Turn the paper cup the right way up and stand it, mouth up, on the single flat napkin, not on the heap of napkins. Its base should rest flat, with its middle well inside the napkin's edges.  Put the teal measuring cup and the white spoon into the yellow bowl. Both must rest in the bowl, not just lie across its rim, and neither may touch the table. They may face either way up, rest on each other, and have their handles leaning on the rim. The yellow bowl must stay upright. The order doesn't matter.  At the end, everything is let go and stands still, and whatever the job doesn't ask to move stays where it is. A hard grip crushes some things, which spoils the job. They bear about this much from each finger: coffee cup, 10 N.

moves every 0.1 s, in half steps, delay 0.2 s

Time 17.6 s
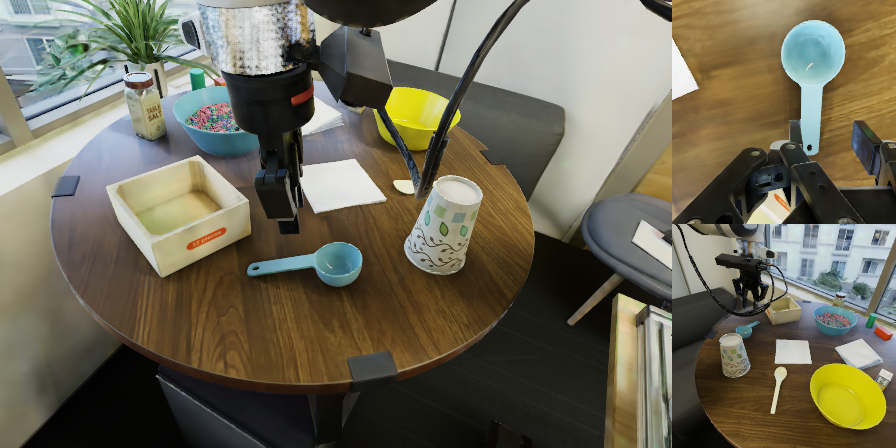C542 R495579337516599499498499400041e603499326

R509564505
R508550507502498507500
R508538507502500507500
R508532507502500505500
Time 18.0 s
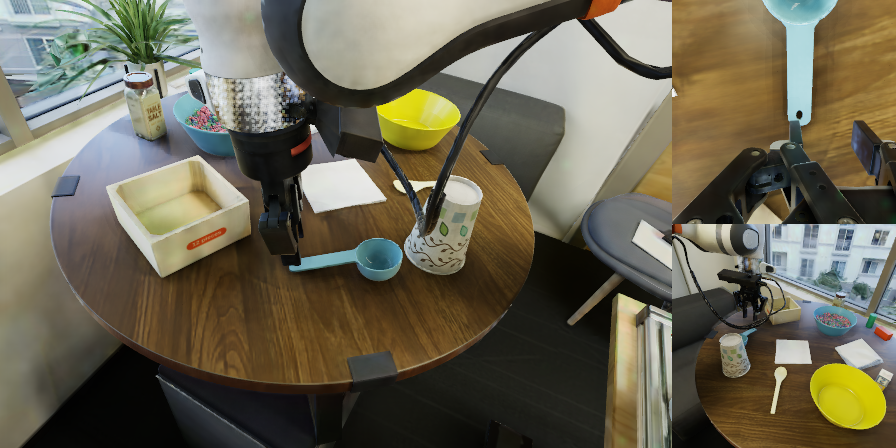C542 R496589336516599499499499400041e602500326

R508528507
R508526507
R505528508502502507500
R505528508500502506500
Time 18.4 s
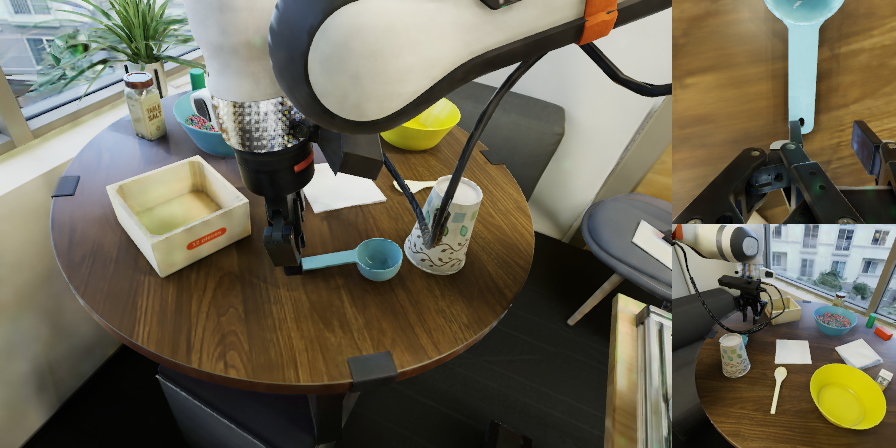C542 R497593336517599500500500400041e602500327

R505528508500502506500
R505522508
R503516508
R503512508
